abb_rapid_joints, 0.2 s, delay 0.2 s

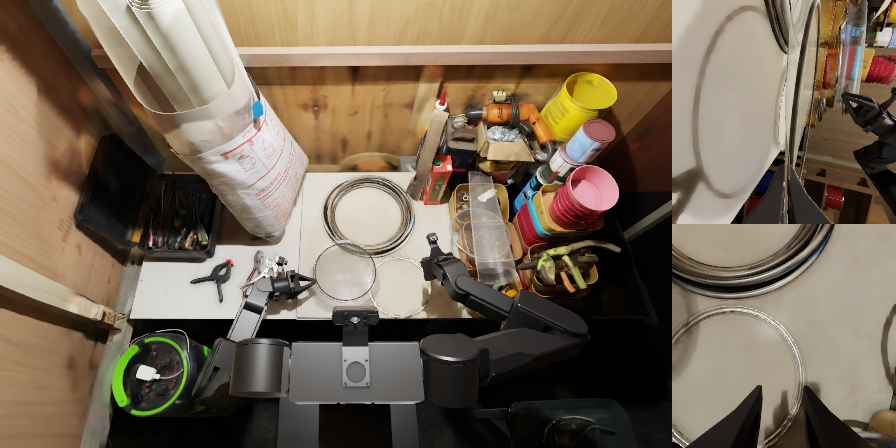R joints -35 63 62 -126 -63 -41 54, 365 -258 145, 48 15 -87, 30 -96 -1, 28. L joints -2 -29 -16 98 105 7 -58, 331 122 67, 24 -93 -26, 10 -24 96, 1. Camera -99 32 1330, 46 1 -89, 0 -100 -1
T_ROB_R: MoveAbsJ [-35.3,62.9,61.8,-126.5,-63.4,-41.2,53.5], vmax, fine, tool0;
T_ROB_R: g_MoveTo 27.5;
T_ROB_L: MoveAbsJ [-2.4,-29.1,-15.7,97.7,105.5,7.1,-58.0], vmax, fine, tool0;
T_ROB_L: g_MoveTo 1.4;

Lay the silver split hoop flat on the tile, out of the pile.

T_ROB_R: MoveAbsJ [-35.2,64.3,60.6,-124.3,-64.4,-40.5,52.7], vmax, fine, tool0;
T_ROB_R: g_MoveTo 28.5;
T_ROB_L: MoveAbsJ [-2.6,-23.7,-20.5,100.9,101.3,10.3,-53.6], vmax, fine, tool0;
T_ROB_L: g_MoveTo 0.0;
